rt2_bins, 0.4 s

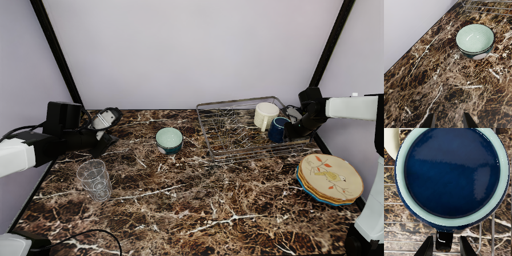R 442 -375 80, 42 9 -91, 18 -98 -1, 30. L 335 272 192, 72 -37 -58, -64 -69 -35, 32. Camera -179 20 667, 76 -1 -65, -1 -100 0

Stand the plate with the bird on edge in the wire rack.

0 101 129 172 95 140 120 193 128 128 128 128 128 128 167
